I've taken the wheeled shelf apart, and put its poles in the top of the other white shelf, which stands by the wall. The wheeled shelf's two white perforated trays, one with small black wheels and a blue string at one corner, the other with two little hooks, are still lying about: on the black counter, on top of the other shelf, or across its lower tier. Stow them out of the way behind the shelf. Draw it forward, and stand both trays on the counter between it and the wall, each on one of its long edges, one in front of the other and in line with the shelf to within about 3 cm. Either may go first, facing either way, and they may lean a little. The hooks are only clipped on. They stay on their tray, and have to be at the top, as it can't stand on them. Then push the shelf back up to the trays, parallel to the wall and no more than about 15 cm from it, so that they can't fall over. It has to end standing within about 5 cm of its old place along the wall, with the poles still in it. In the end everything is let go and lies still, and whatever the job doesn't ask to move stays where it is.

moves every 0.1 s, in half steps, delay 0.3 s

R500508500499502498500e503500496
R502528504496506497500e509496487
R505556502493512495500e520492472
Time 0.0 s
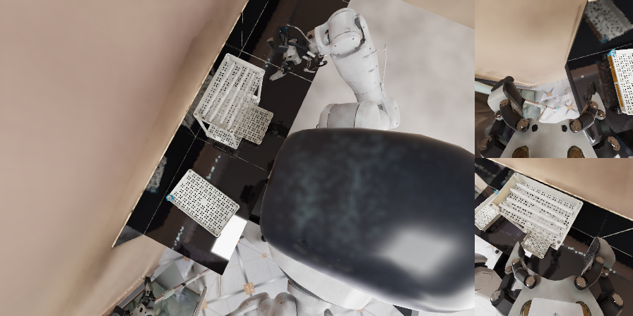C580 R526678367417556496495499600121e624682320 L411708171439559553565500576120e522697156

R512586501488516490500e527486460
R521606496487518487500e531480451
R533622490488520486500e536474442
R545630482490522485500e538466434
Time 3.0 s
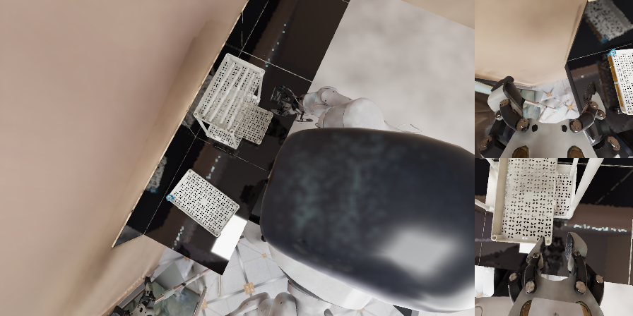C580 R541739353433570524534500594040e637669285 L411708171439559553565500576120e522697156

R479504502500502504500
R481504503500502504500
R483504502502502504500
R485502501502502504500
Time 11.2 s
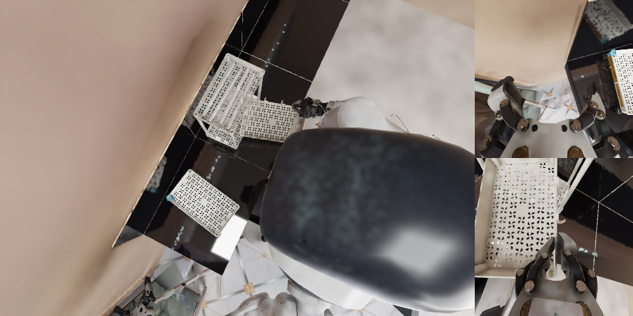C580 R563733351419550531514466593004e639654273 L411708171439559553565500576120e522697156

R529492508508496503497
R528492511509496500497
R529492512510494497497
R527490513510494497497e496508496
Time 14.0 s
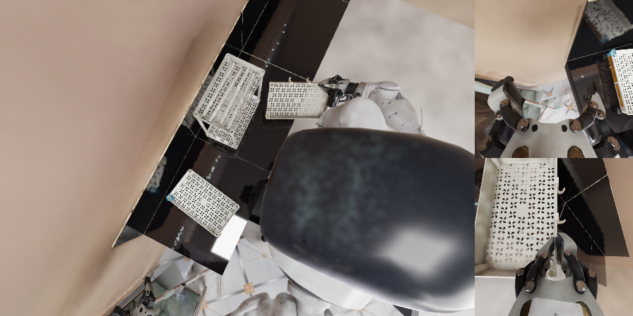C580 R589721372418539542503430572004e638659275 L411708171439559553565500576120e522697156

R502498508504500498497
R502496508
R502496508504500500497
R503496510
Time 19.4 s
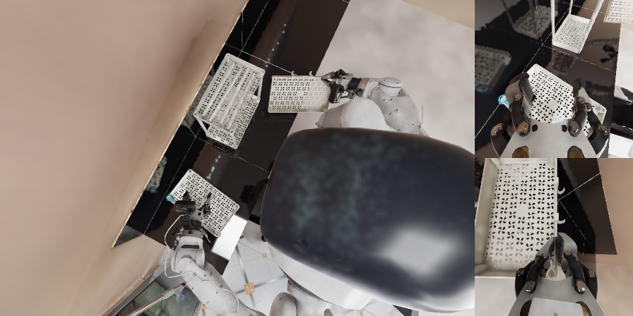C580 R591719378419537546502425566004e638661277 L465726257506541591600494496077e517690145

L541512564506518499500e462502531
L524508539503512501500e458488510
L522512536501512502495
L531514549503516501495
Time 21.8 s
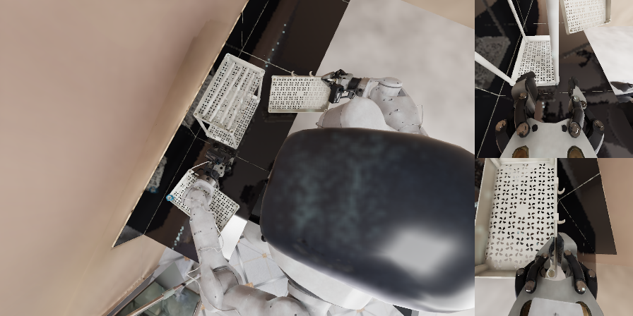C580 R591719378419537546502425566004e638661277 L493735302547531583588497452057e491686181

hold
Le493494504
Le493494504
hold
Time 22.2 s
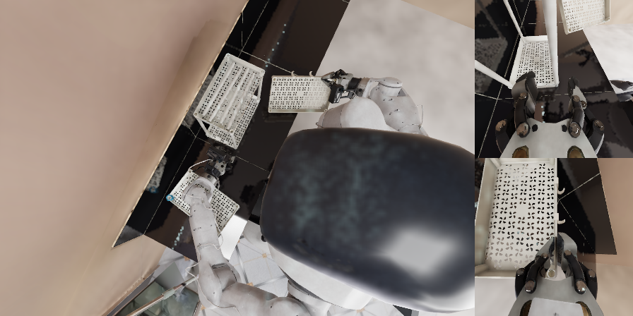C580 R591719378419537546502425566004e638661277 L495736303548531582587498450057e489685183

hold
hold
hold
hold
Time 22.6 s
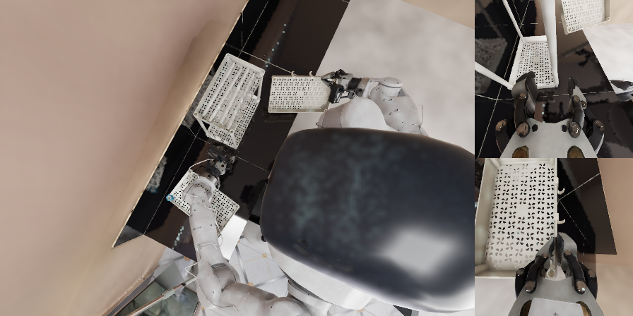C580 R591719378419537546502425566004e638661277 L495736303548531582586498450057e488684183

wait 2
L503502505
L505504511
L517508525502502499491
L525512537502502499491
L531516543500500500489e504498543
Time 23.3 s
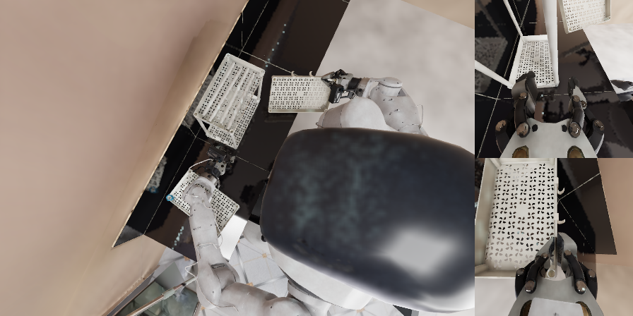C580 R591719378419537546502425566004e638661277 L495736304548531582587498450057e489684184

L531516545500500500493e505498545
L528514533498502501493
L520508526
L509506513500500500460
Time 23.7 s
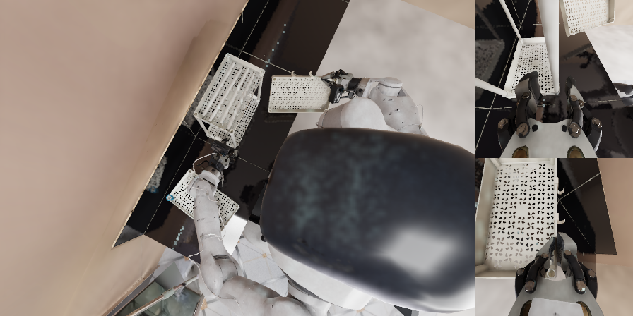C580 R591719378419537546502425566004e638661277 L499739311548530582587498450045e490685190

L506504504500500500460
L503502501500500500474
L503500501500502500491
L503500501500502500491
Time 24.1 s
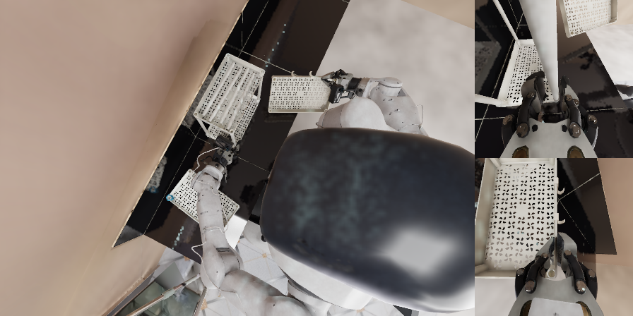C580 R591719378419537546502425566004e638661277 L502740315548531582587498450018e491685195

L503500501500500500491
L504500494
L502500486
L498500470
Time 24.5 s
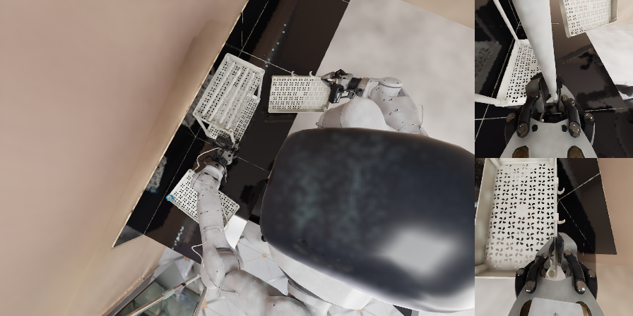C580 R591719378419537546502425566004e638661277 L502740315548531582587498450010e491685195

L496500457
L497500450
L495500446e484490450
L495500446e485488452
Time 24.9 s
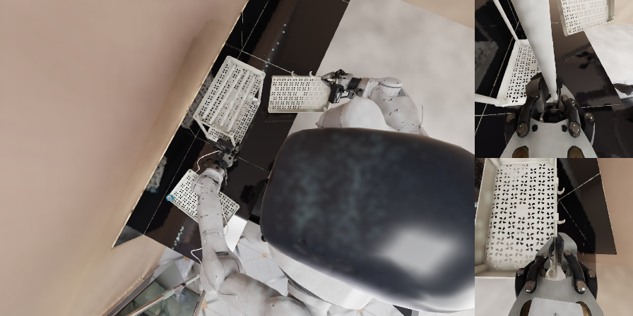C580 R591719378419537546502425566004e638661277 L502740311548531582586498450010e490685191

L496500444
L500500446
L505500448500502500491
L512500453
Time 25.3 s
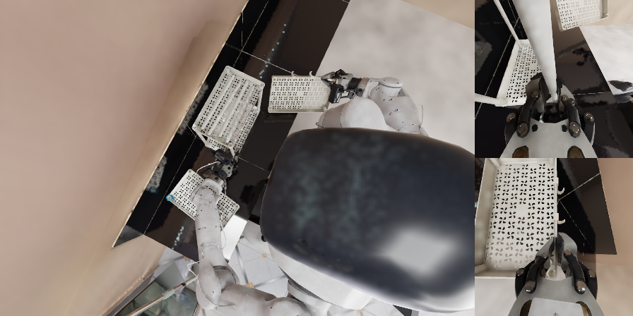C580 R591719378419537546502425566004e638661277 L501740300548531582587498450010e488684180

L517500453
L523500457
L528500457
L534498461
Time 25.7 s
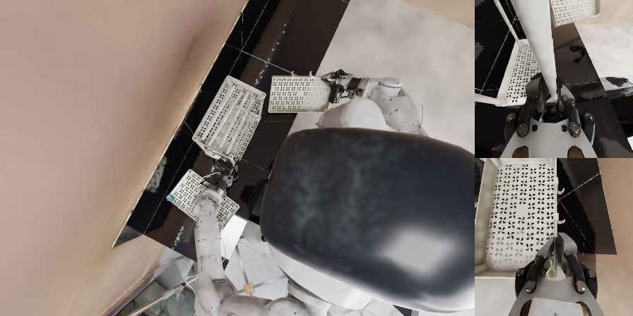C580 R591719378419537546502425566004e638661277 L502740290548531582586498450010e488683171

L539498462
L546498466
L544498471
L530498480
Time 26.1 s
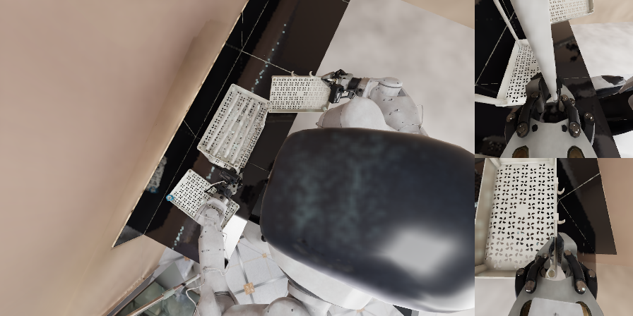C580 R591719378419537546502425566004e638661277 L508741282548531582586498450010e489682163

L523498484
L521498485
L523498484
L519498488499502498491
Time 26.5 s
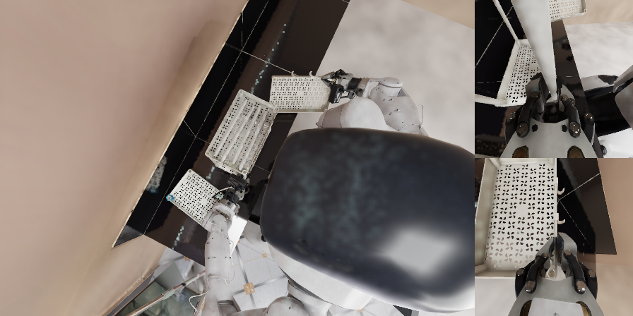C580 R591719378419537546502425566004e638661277 L514740277548531582586498450010e492681157

L515498490
L511498495
L511500495
L512498492
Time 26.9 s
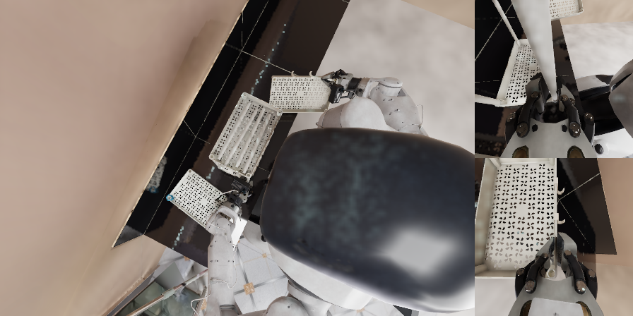C580 R591719378419537546502425566004e638661277 L518740274549531582586498449010e493681154

L515498490
L512498492
L507498496
hold
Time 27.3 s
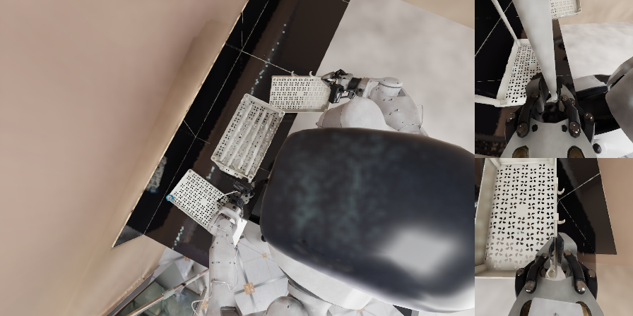C580 R591719378419537546502425566004e638661277 L520740273549531581586498449010e493681153

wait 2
R488496504504496503497
R477494507506494504497
R477496507504494503497
R474496506504494504497
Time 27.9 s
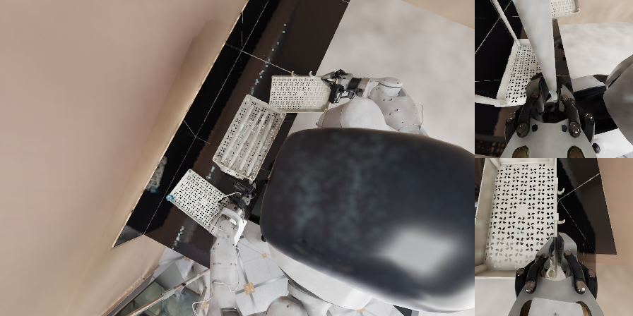C580 R591719378419537546502424565004e638661277 L521740272549531581586497449010e494681152

R470494506506494504497
R468494507506494504497
R468492507507492505497
R468494507507492505497
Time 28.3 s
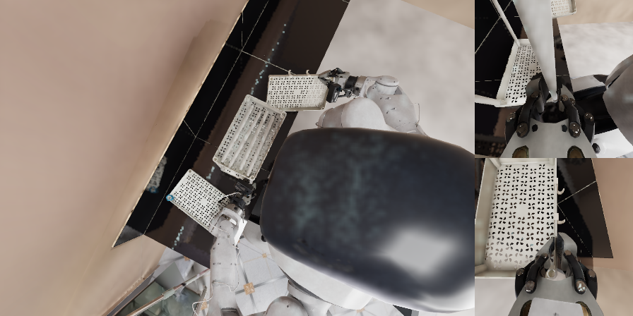C580 R587718380417534544501422563004e638663279 L521740272549531581586497449010e494681152

R469494509506494504497
R472494507506494504497
R472494507506494504497
R470494506506494504497
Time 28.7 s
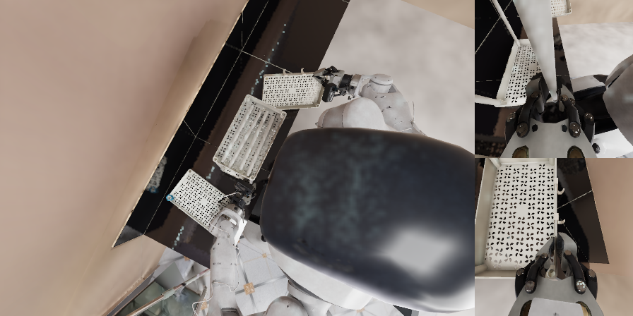C580 R581717381414529542501419559004e638665282 L521740272549531581586497449010e494681152

R468494507506492504497
R468494507507492505497
R469494509509492504497
R470494506506494504497
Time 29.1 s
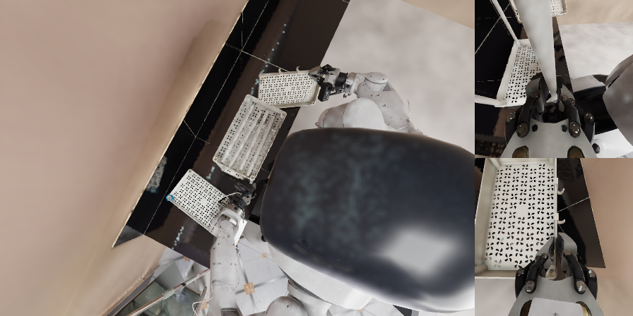C580 R576716382412526540500417555004e637668284 L521740272549531581586497449010e494681152

R468492507506494504497
R474494506506494504497
R474494506506494504497
R472496503506492504497
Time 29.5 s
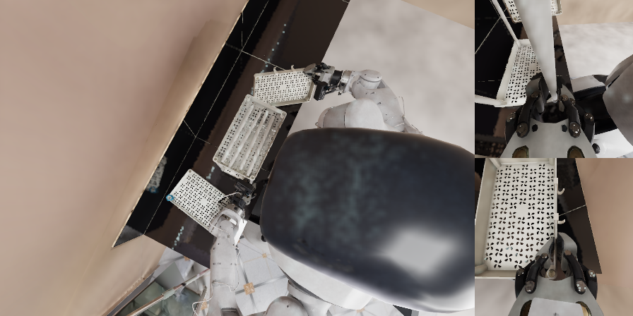C580 R570715384409522537500414551004e636670287 L521740272549531581586497449010e494681152

R468494503506492504497
R469496505506492504497
R469496505506492504497e499504525
R468494503506492504497e499504525
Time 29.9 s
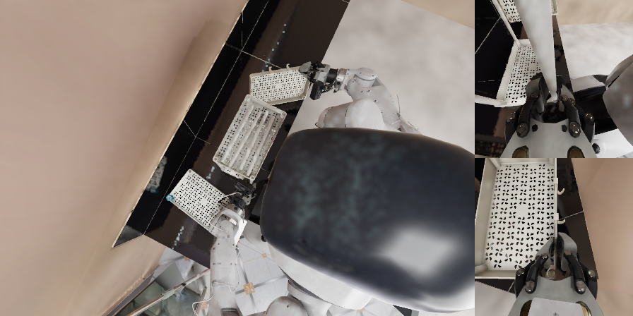C580 R565714385408518534500412547004e636672291 L521740272549531581586497449010e494681152

R468494503506492504497
R478498505504494503497
R476498501504494503497
R473496500505492502497
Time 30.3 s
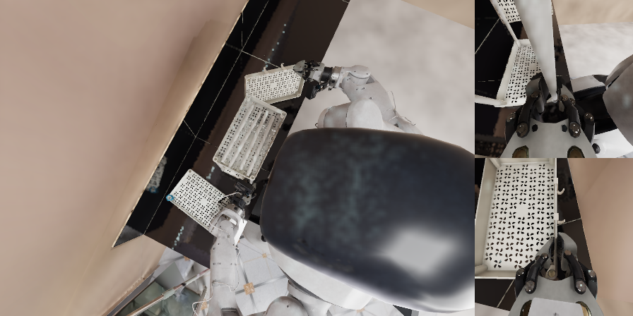C580 R559713386406514529500410543004e635674294 L521740272549531581586497449010e494681152

R468496498506492504497
R468496498506492504497
R468496498506490504497
R466496499506490504497
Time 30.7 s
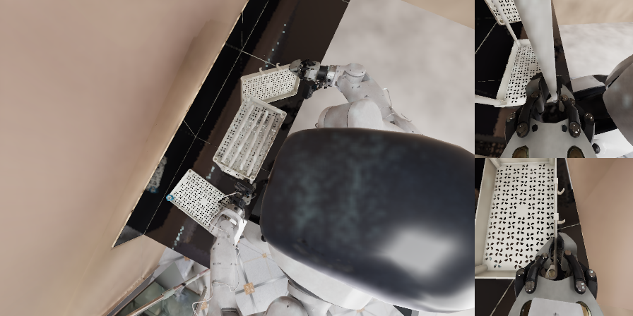C580 R554713386404512526499408540004e634676298 L521740272549531581586497449010e494681152

R466496499506492504497
R478496500504494503497
R479498497504494503497
R473500496505492502497
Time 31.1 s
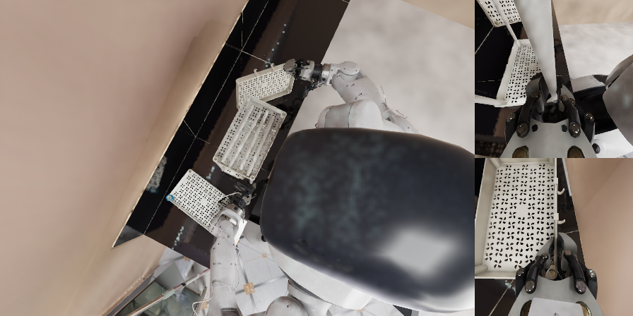C580 R548712386403509521499407536004e632678301 L521740272549531581586497449010e494681152

R468498494505490502497
R469496496505490502497
R468498494504490503497
R468498494504490503497
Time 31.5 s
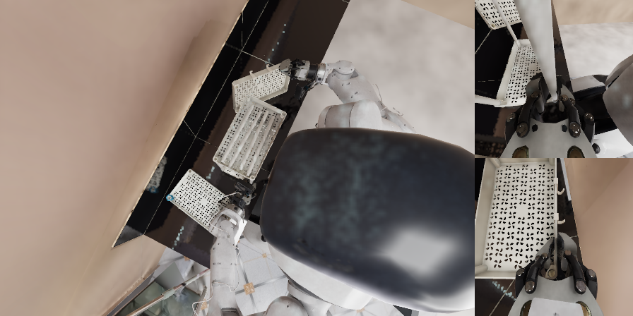C580 R544712385402507516498405533004e631679304 L521740272549531581586497449010e494681152

R468498494506492504497
R478498496505494502497
R479498493503492501497
R474498493504492503497
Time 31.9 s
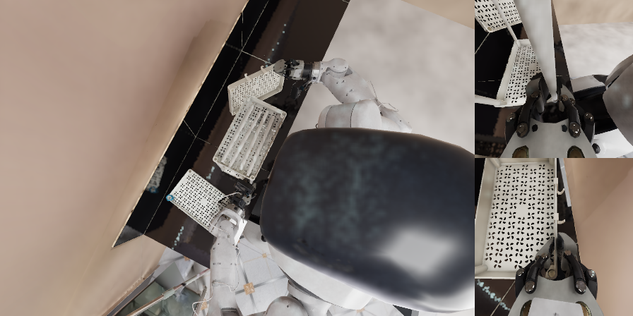C580 R538712384401505510498404529004e629681308 L521740272549531581586497449010e494681152

R469500491505490502497
R469500491505490502497e492500524
R469498491504490503497
R469500491504490503497
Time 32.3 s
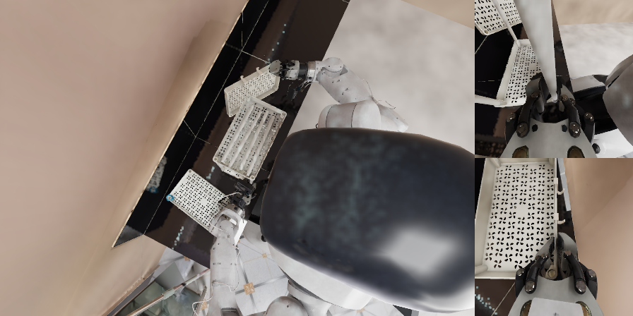C580 R533712383400504505497404527004e627682311 L521740272549531581586497449010e494681152

R470500490505490502497
R477498494503492501497
R477498494503494501497
R473500491505492502497
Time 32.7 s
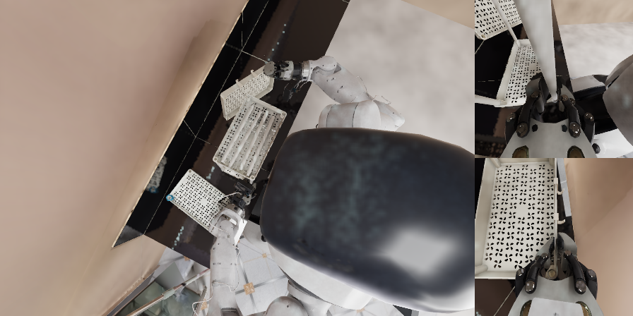C580 R527712381400503499497403523004e625683315 L521740272549531581586497449010e494681152

R469500491505490502497
R469498491504490503497
R469498491504490503497
R470500490505490502497
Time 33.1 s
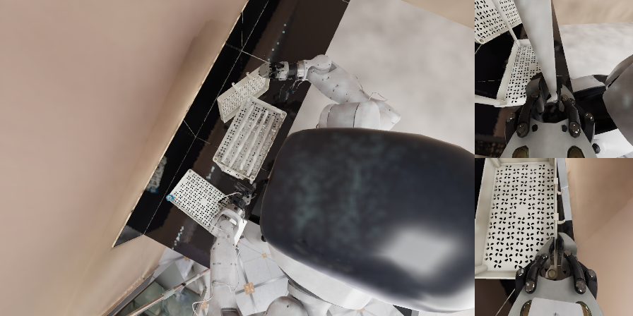C580 R522713379400502494496402520004e623684318 L521740272549531581586497449010e494681152

R470498490505490502497
R476498492503492501497
R474498493504494503497
R473500491505492502497
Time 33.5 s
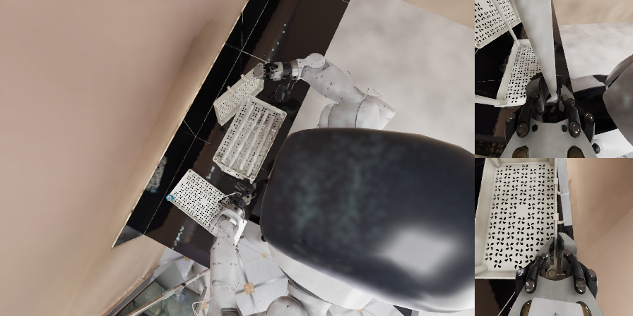C580 R517713377401501487496402517004e620685322 L521740272549531581586497449010e494681152

R470500490505490502497
R469500491505490502497
R469500491505490502497
R470498490505490502497
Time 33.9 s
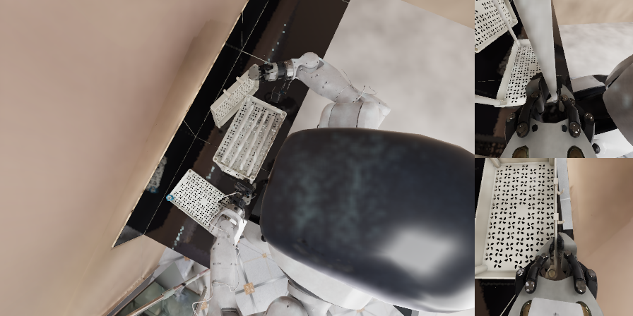C580 R512713375402501482496401514004e617687325 L521740272549531581586497449010e494681152

R471498492504490503497
R477498494503492501497
R475502495505494502497
R474504493505492502497
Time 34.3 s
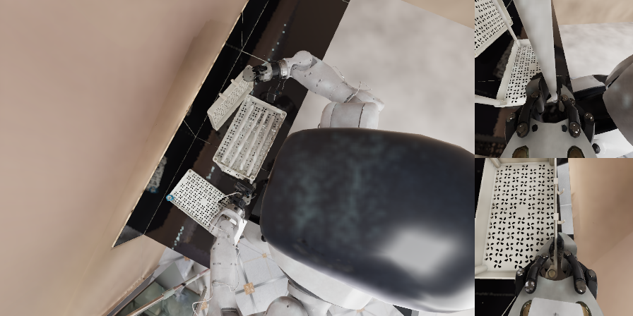C580 R506713374403501475497401511004e613688329 L521740272549531581586497449010e494681152

R474504493504492503497e479498524
R475502495504492503497
R478504496503492501497
R478502496505494502497
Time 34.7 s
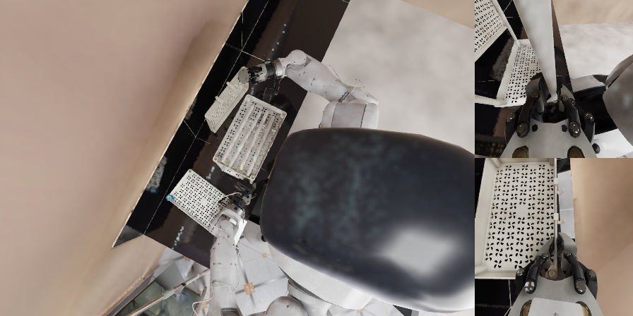C580 R501714372405500470497400508004e609688332 L521740272549531581586497449010e494681152

R480502496505494502497
R483502497503494501497
R486500498
R486500498503496501497
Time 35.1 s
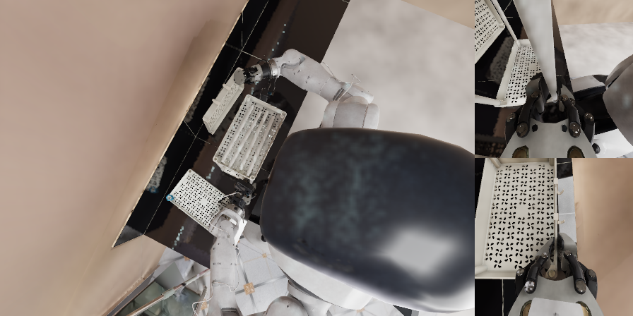C580 R497715371406500466498400505004e605688335 L521740272549531581586497449010e494681152

R487500497
R488500499503496501497
R490502498
R490500498503498501497
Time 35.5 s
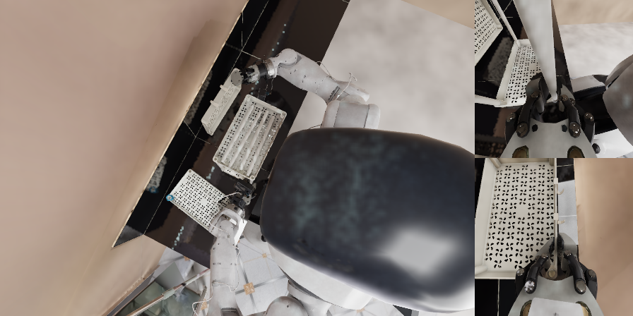C580 R494716370407500463498400504004e602689337 L521740272549531581586497449010e494681152

R490500498503496501497e495490516
R491500500e493490517
R491502500503498501497
R491502500
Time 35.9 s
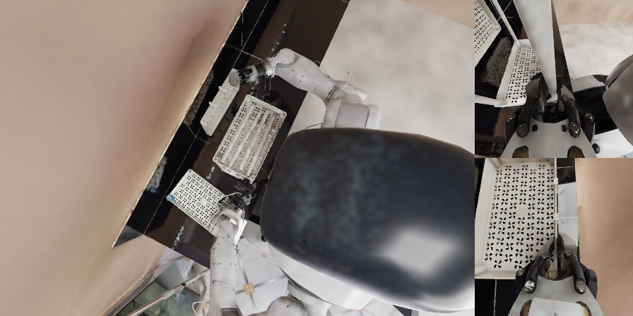C580 R492716370408500461499400502004e600689338 L521740272549531581586497449010e494681152

R491502500501498502497
R492500497
R490500498501496502497
R490502498e492492515
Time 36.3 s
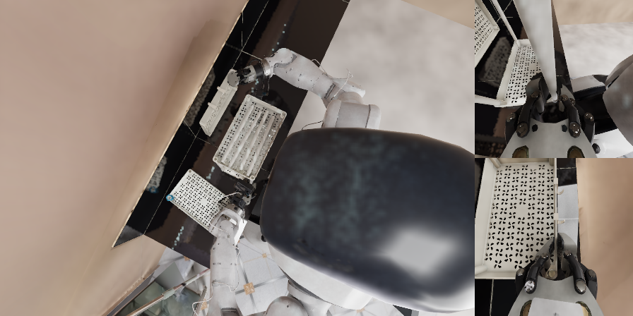C580 R491717369408500460499400501004e599688340 L521740272549531581586497449010e494681152

R491502500503498501497e495490516
hold
hold
hold
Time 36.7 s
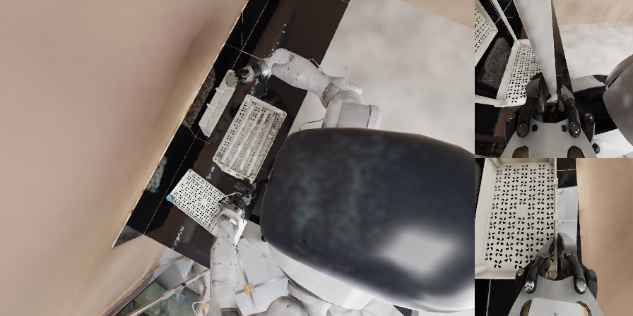C580 R489718369409499458501400500004e597688341 L521740272549531581586497449010e494681152

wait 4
R496502502
R496504504
R495504503
R496506500
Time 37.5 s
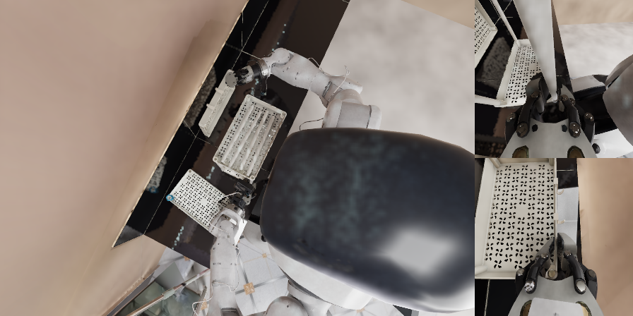C580 R489718369409500458500400500004e596688342 L521740272549531581586497449010e494681152

R496506500
R496506502
R494506501e492494511
R494506501e490494512
